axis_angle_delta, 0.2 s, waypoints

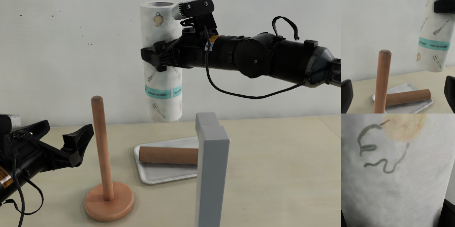R 349 2 422, 75 64 -18, 64 -76 -2, 80. L 206 189 324, 89 -46 0, -45 -88 14, 96. Camera -257 37 613, 87 -7 -50, -9 -100 0

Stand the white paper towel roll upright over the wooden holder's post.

right position: -0.4 2.3 3.8; rotation: 0.19 -0.21 0.96 2.5; gripper: 6.9
left position: -1.8 0.8 -1.0; rotation: 0.30 -0.95 -0.06 7.7; gripper: 9.9
